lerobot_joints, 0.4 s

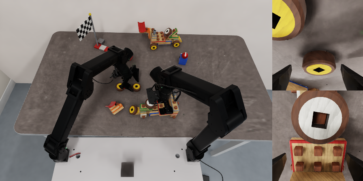R joints 31 91 62 -60 1 -65, 236 -171 80, 0 -1 -100, 99 10 0, 87. L joints -33 144 124 -65 29 -98, 382 -33 30, -21 -45 -87, 91 -42 -1, 71. Camera -142 -32 836, 52 -1 -86, 0 -100 1
{"right_j1.pos": 31.3, "right_j2.pos": 91.1, "right_j3.pos": 61.9, "right_j4.pos": -60.1, "right_j5.pos": 0.9, "right_j6.pos": -64.9, "right_grip.pos": 99, "left_j1.pos": -32.7, "left_j2.pos": 144.3, "left_j3.pos": 124.3, "left_j4.pos": -64.8, "left_j5.pos": 28.6, "left_j6.pos": -98.5, "left_grip.pos": 81}

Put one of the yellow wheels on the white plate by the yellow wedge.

{"right_j1.pos": 31.2, "right_j2.pos": 92.3, "right_j3.pos": 59.1, "right_j4.pos": -55.7, "right_j5.pos": 0.8, "right_j6.pos": -65.0, "right_grip.pos": 95, "left_j1.pos": -33.6, "left_j2.pos": 144.5, "left_j3.pos": 122.1, "left_j4.pos": -60.7, "left_j5.pos": 28.4, "left_j6.pos": -100.1, "left_grip.pos": 77}
